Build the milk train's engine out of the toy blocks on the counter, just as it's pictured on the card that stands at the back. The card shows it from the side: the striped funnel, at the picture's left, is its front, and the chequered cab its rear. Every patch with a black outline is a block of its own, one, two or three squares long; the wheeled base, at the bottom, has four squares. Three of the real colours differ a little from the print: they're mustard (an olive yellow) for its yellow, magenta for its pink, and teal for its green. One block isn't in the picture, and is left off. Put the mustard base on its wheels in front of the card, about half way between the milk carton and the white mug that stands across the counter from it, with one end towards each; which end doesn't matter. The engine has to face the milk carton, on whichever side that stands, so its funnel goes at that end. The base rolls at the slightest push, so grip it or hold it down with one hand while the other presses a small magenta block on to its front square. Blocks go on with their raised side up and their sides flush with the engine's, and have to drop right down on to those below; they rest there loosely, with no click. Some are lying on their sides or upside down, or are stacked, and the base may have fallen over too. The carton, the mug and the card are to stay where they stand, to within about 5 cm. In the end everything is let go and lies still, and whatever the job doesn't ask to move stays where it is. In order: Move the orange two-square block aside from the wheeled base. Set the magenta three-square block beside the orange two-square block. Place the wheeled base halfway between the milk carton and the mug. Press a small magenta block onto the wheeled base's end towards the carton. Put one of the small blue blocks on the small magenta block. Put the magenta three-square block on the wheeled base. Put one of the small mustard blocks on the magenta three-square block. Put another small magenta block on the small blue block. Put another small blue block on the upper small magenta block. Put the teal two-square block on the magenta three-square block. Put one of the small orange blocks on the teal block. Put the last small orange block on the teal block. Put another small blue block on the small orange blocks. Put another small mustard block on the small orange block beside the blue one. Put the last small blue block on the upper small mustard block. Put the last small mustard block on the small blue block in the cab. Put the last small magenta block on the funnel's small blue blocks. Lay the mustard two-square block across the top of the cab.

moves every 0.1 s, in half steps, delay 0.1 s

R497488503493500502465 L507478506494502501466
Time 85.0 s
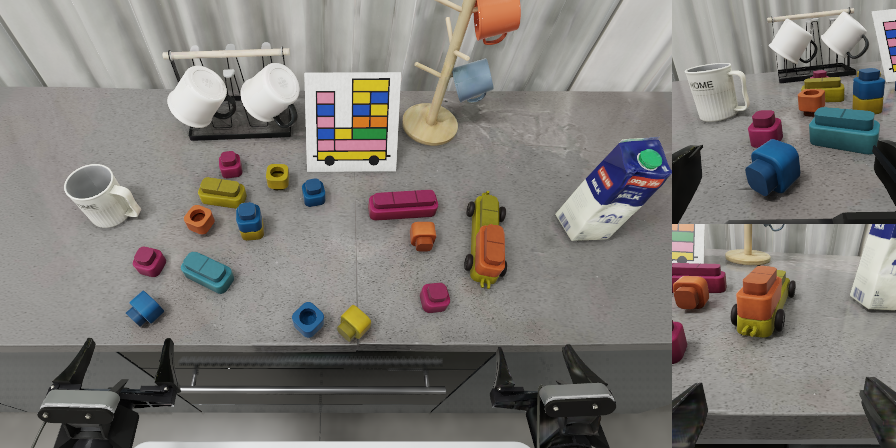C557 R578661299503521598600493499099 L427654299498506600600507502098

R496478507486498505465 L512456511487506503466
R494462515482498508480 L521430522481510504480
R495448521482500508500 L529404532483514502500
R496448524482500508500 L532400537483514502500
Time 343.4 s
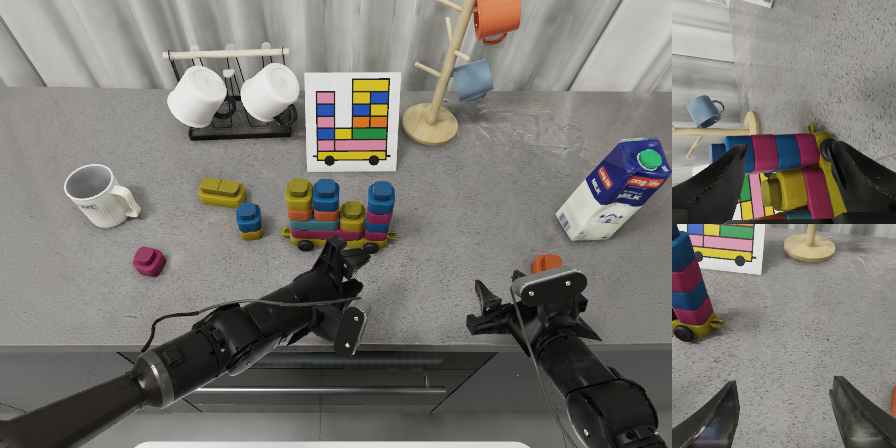C557 R562643320483545588598497521059 L511643323568538562492589454047

L489448526485470437500
L482448533485468437500
L476450537485466437500
L469452542484462438500
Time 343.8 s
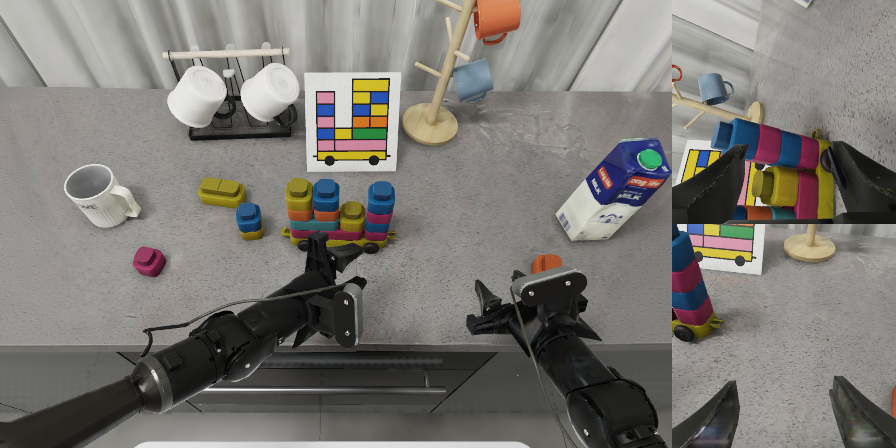C557 R562643320483545588598497521059 L510641325568530567517582446047

L462454544486460439500
L453458548486458441500
L446462551487456443500
L442466554489454446500
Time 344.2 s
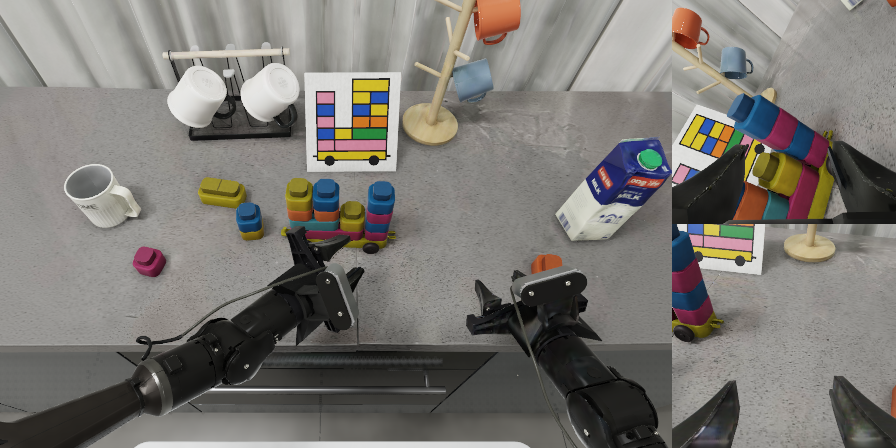C557 R562643320483545588598497521059 L506639329563523575543569442047

L435470554490452446500
L429476555490452448500
L425484556490450450500
L421490555491450453500
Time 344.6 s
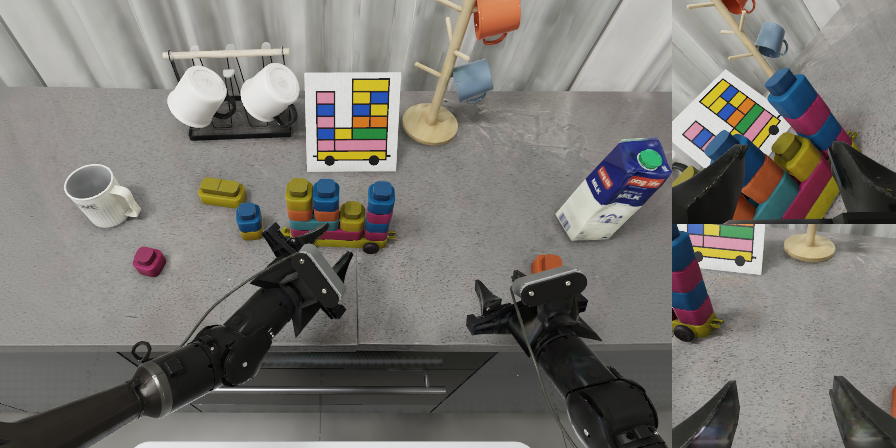C557 R562643320483545588598497521059 L500638334552517584567552448047

L419496554492448455500
L413500553492448457500
L412504550493446459500
L406506547495446462500
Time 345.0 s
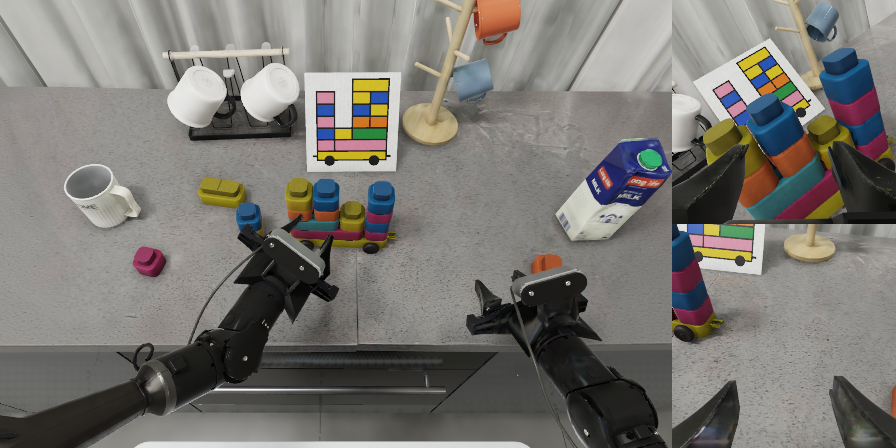C557 R562643320483545588598497521059 L491639340536515592586533461047

L405508545494446464500
L401512542496444466500
L398516537497444468500
L402518532499446471500
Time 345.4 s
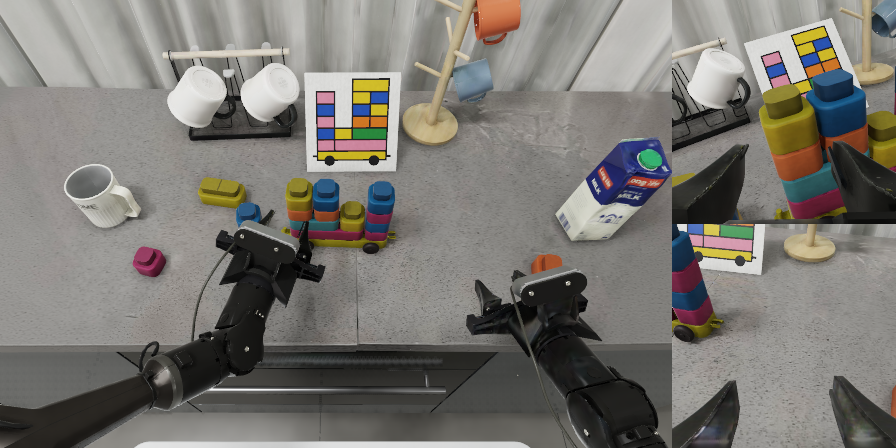C557 R562643320483545588598497521059 L480641345517516597597515481047

L409516525500452475500
L419516521500458482500
L437510515502468490500
L447512516503472495500
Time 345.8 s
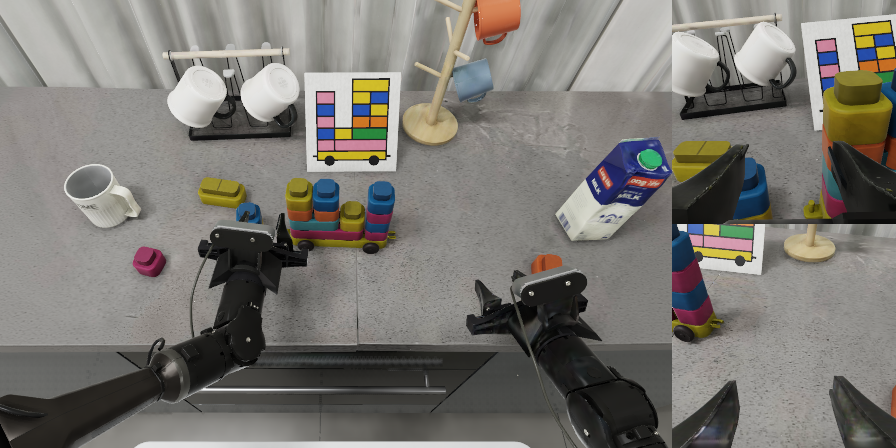C557 R562643320483545588598497521059 L471644347502518598600503497047

L455512518503476497500
L456512518503478497500
L456508518505480497500
L459504517507480498500
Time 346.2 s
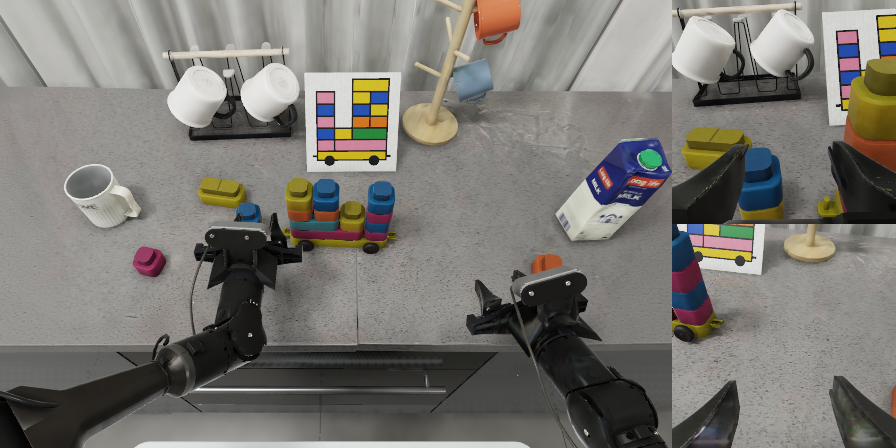C557 R562643320483545588598497521059 L468647349497520598600501502047

L461502517507480498500
L463502518506482499500
L464498514506482499500
L468492513508484500500
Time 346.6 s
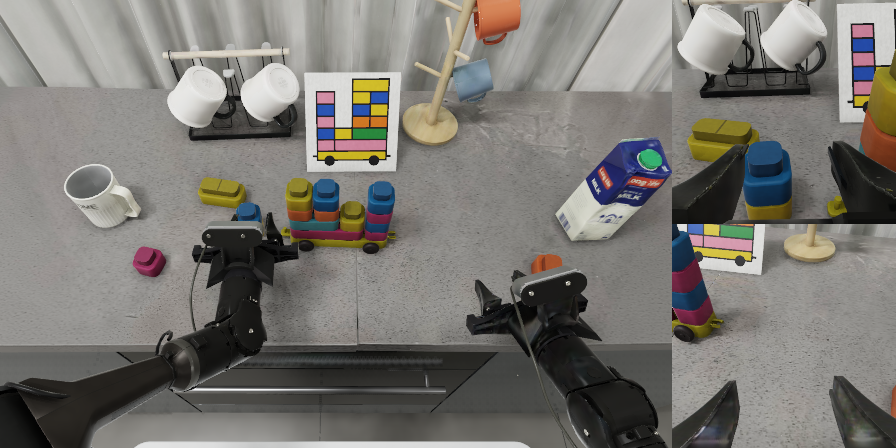C557 R562643320483545588598497521059 L466650350494521598600499506047

L473488510508486502500
L473486508508486502500
L473486508508486502500
L473486508508486502500
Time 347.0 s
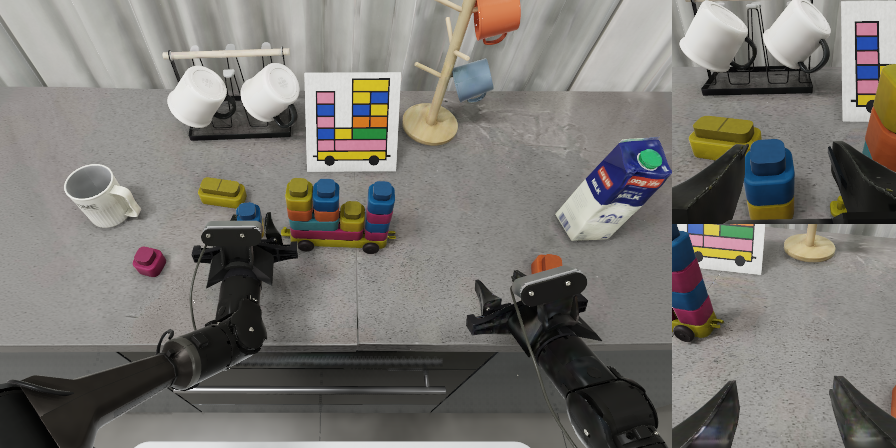C557 R562643320483545588598497521059 L466650351493521598600499507047

L476488506508488502500
L483492504506492501500
L491496502
hold
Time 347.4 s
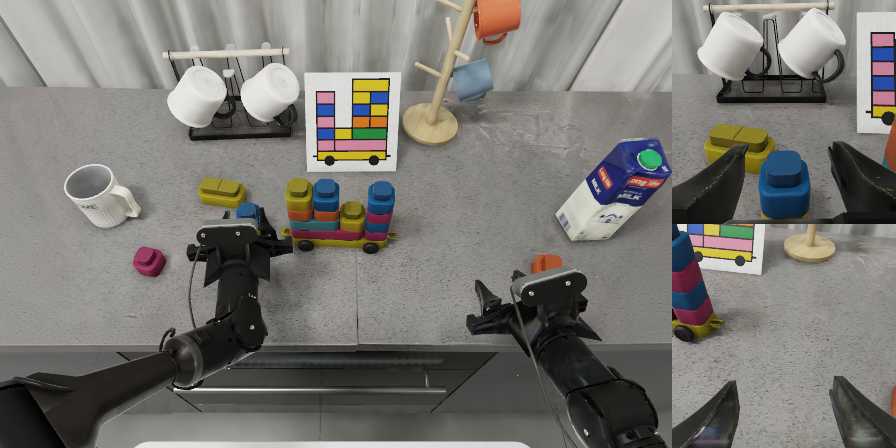C557 R562643320483545588598497521059 L463648352488517598599499512047

hold
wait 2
L497512514500500500492
L495522530499500498492
L494530540499500498495
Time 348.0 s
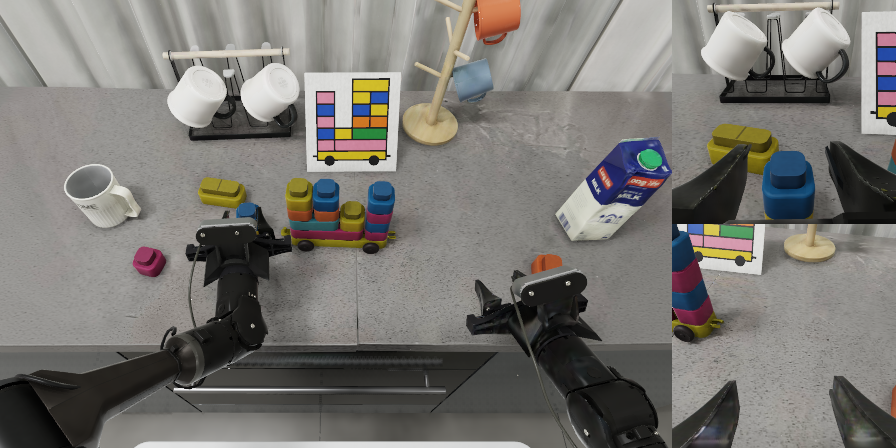C557 R562643320483545588598497521059 L461650353486518597599499514040

L497532545
L501530539
L504526534
L505516524
